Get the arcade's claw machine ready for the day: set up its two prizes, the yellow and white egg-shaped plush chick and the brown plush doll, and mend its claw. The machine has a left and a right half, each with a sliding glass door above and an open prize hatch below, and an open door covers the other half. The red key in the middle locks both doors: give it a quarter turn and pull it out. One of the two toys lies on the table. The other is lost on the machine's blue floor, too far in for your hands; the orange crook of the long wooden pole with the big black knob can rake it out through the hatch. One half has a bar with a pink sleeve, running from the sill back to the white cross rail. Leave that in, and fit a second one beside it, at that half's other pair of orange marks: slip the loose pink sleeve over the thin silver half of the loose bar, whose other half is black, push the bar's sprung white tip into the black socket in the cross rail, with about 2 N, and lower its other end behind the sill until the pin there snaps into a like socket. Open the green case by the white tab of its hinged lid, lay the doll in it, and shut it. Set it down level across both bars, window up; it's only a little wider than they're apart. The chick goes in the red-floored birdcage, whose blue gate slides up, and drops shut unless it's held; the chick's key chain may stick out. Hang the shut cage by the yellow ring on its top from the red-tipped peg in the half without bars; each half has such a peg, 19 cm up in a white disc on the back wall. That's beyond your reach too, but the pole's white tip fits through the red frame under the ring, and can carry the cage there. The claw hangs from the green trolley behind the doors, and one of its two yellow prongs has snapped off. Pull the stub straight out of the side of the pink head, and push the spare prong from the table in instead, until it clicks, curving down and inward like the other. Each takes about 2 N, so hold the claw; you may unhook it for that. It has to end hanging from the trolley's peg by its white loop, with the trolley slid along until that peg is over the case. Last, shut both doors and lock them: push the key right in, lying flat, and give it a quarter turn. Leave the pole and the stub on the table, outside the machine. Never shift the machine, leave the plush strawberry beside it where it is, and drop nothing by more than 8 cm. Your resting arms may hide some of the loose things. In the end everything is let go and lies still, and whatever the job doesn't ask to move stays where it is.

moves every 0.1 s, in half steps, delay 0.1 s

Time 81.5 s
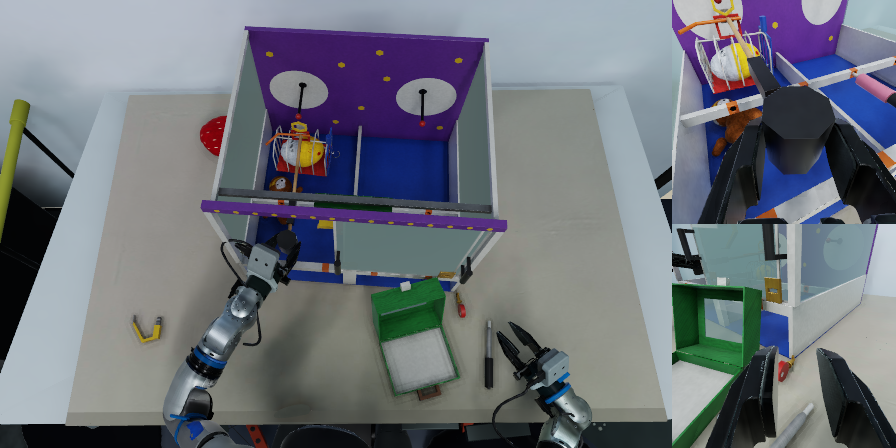C566 R574733302442502582581496558029e574717228 L472724341543522588589507454038e430722264

L503502507
L506500512502498501490
L507502515
L507504515
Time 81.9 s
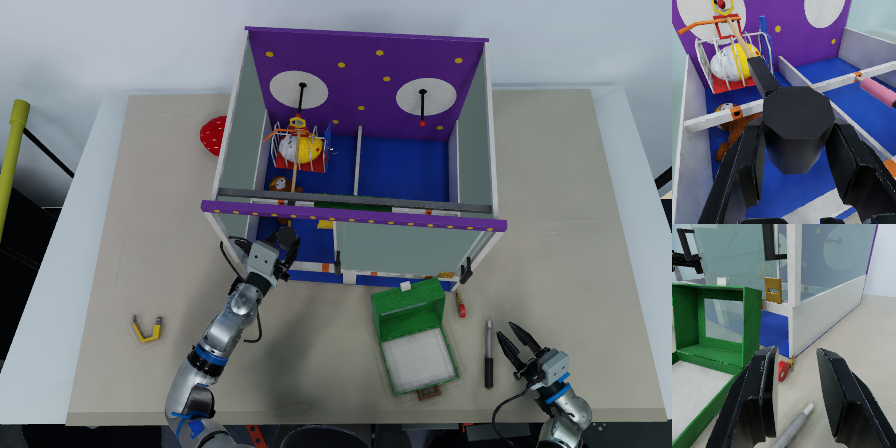C566 R574733302442502582581496558029e574717228 L472723343543521588589508455038e431722265

L506504516499498502490
L506504516500498500490
L507506515499496502490
L507506515
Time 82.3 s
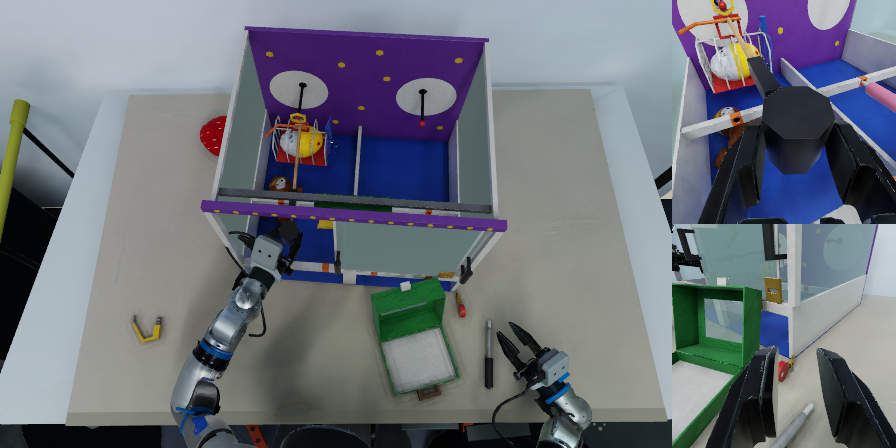C566 R574733302442502582581496558029e574717228 L473723346541520589590508456038e433722267

L509504519
L509506521499496502490
L511508525
L513506527499494502490
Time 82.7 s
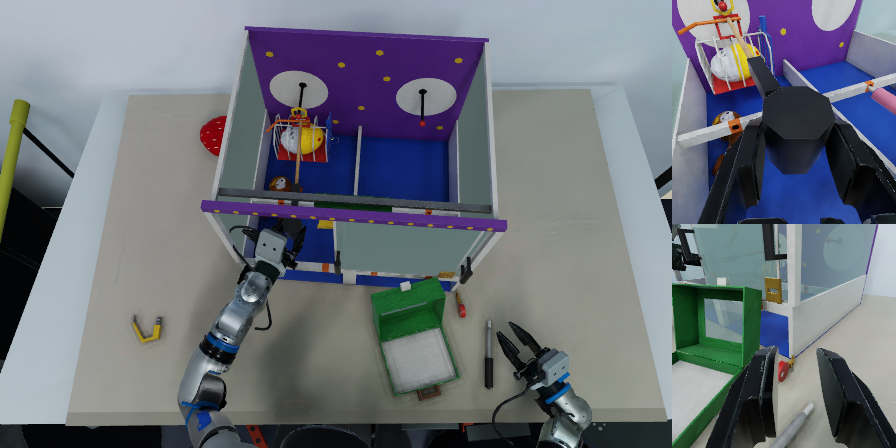C566 R574733302442502582581496558029e574717228 L475723349539521590591508458038e436722270

L508510523496496502490
L508516516494496501490
L504526508492498501490
L506528502489500502490
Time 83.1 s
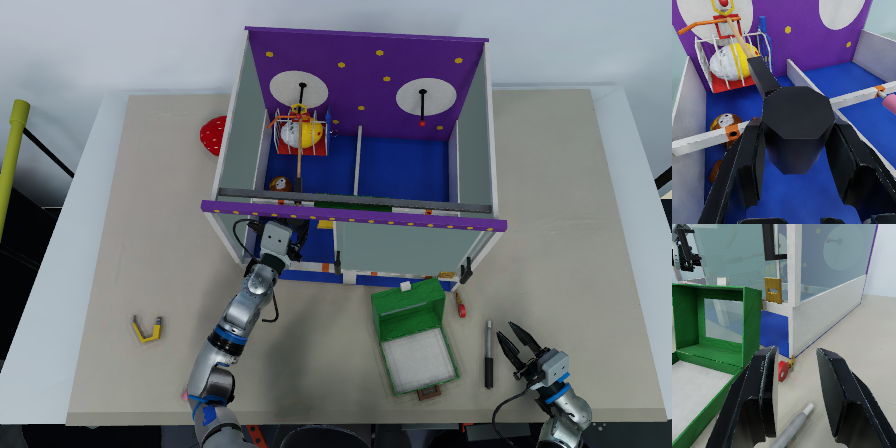C566 R574733302442502582581496558029e574717228 L476725353537522590592507461038e440721272

L503520500493502503490
L505516496494502501490
L504512488
L502510480
